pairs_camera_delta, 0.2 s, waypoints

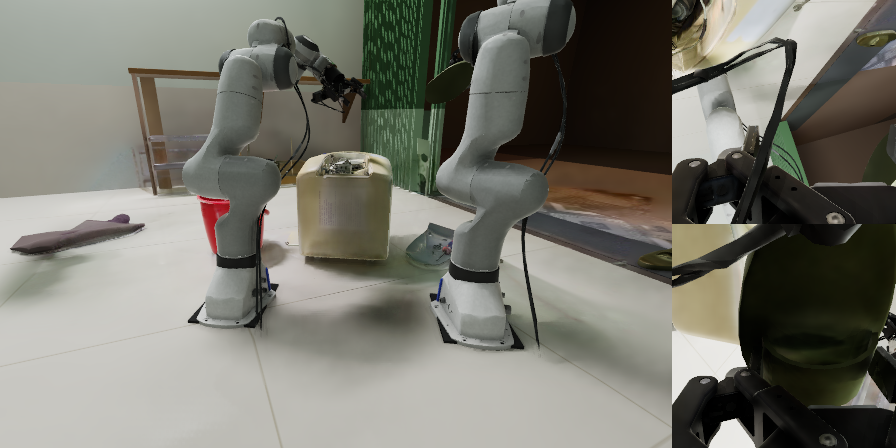R 392 -485 1082, -80 57 20, -60 -79 -11, 76. L 82 -464 1208, 65 72 -27, 74 -49 47, 88. Camera 485, 0 -95 -32

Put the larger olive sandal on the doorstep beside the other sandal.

R: position x=+66 y=-3 z=+0 rotation rx=-1.6 ry=+5.0 rz=-5.0 grip=-40 | L: position x=+0 y=+0 z=+0 rotation rx=+0.1 ry=-0.2 rz=-0.1 grip=-1
